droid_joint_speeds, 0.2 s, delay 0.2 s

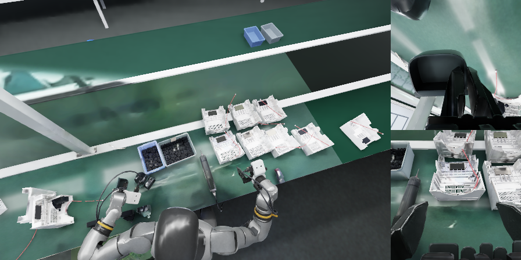R joints -13 -50 -31 -20 17 72 59, 299 -266 173, 71 34 -61, 40 -92 -4, 82. L joints 46 71 33 -44 40 17 -74, 158 325 89, 31 33 -89, -95 20 -25, 5. Camera 67 -24 1031, 42 1 -91, 7 -100 2

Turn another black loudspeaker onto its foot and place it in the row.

[0.00, 0.00, 0.00, 0.00, 0.00, 0.00, 0.00, 0.00, -0.05, 0.08, 0.42, -0.07, -0.57, -0.15, -0.36, 1.00]
